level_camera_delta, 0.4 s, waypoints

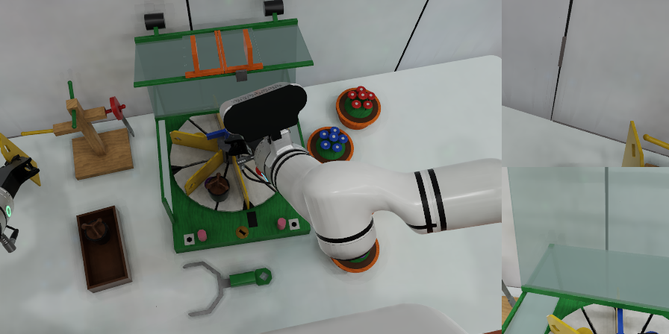R -11 654 376, -30 66 68, 92 0 40, 0. L -358 659 316, -21 66 72, 90 -16 41, 3. Camera 782, 0 90 43, 100 0 0

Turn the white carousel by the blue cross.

R500500499500500500500 L495512516498512510497
